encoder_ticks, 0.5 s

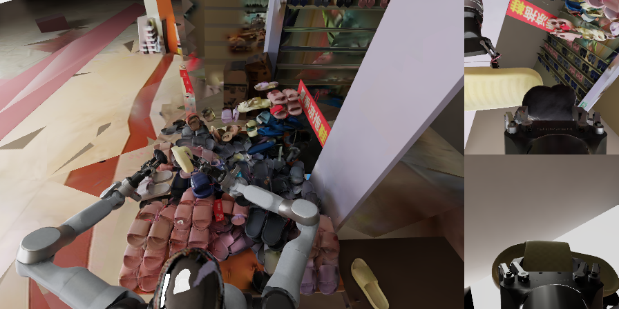R joints -156 -60 104 80 142 18 -56, 575 86 580, 17 79 58, 88 15 -46, 77. L joints 133 28 -65 -83 36 23 -58, 654 243 499, 61 -71 35, 78 46 -43, 72. Camera -101 -65 1274, 70 -5 -71, -4 -100 3
275,1368,3232,2958,3666,2252,1406,77,3560,2364,1303,1108,2454,2308,1393,72

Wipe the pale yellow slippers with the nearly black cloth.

268,1348,3223,2957,3717,2261,1401,50,3619,2368,1243,1101,2419,2330,1388,46
